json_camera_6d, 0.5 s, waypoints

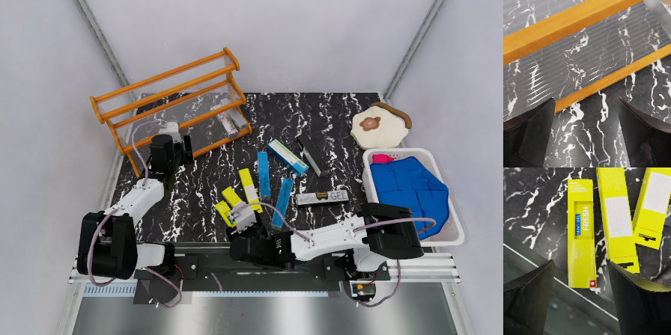R -34 200 879, -48 -34 81, 82 -49 28, 59. L -258 -62 984, -3 -55 83, 100 -4 1, 68. Camera 941, -2 -51 -86
{"right": {"position": [-0.034, 0.200, 0.879], "rotation": [-0.306, -0.802, -0.514, 0.824, -0.493, 0.279], "gripper": 0.059}, "left": {"position": [-0.258, -0.062, 0.984], "rotation": [-0.023, -0.835, -0.550, 0.999, -0.037, 0.014], "gripper": 0.068}}

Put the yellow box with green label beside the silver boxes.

{"right": {"position": [-0.032, 0.218, 0.893], "rotation": [-0.297, -0.799, -0.523, 0.825, -0.491, 0.281], "gripper": 0.060}, "left": {"position": [-0.251, -0.063, 0.983], "rotation": [-0.021, -0.830, -0.557, 1.000, -0.019, -0.010], "gripper": 0.068}}
